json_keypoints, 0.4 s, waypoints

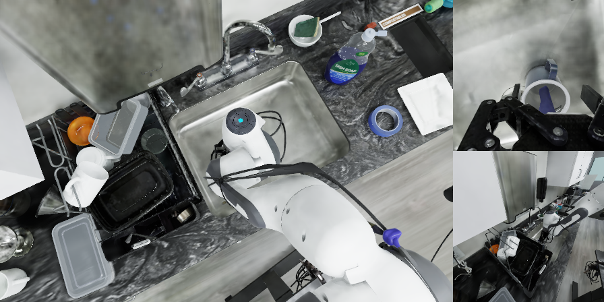R 653 -136 2, 0 -1 -100, 45 89 -1, 88. Camera 491 14 975, 19 -12 -97, -56 -83 0
{"arm": {"points": [652.9, -134.0, 121.6, 628.6, -183.9, 2.3, 677.2, -87.7, 0.9]}}

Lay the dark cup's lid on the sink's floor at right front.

{"arm": {"points": [665.1, -139.5, 73.2, 640.4, -186.8, -47.1, 691.0, -91.0, -46.4]}}
